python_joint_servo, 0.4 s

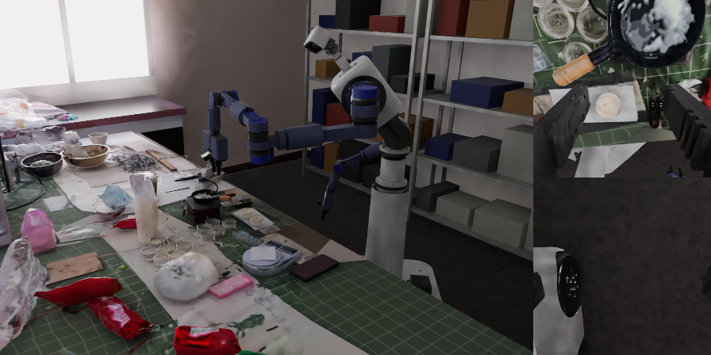R joints -95 78 100 -103 20 46 -8, 269 -432 -268, 24 -2 -97, -1 -100 2, 82. L joints -37 65 -6 -81 -86 94 -94, 670 292 215, 0 0 -100, 61 -80 0, 42. Base. Head 26 61. Camera 178 2027 839, 16 -93 -34, -99 -17 0
right.servo_j([-1.667, 1.358, 1.752, -1.799, 0.342, 0.804, -0.143])
right.gripper.move(0.082)
left.servo_j([-0.640, 1.142, -0.107, -1.418, -1.504, 1.641, -1.634])
left.gripper.move(0.042)
base.move(0.000, 0.000, 0.000)
head.move(0.455, 1.065)

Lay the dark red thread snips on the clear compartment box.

right.gripper.move(0.081)
left.servo_j([-0.626, 1.175, -0.096, -1.417, -1.481, 1.627, -1.679])
left.gripper.move(0.040)
base.move(0.000, 0.000, 0.001)
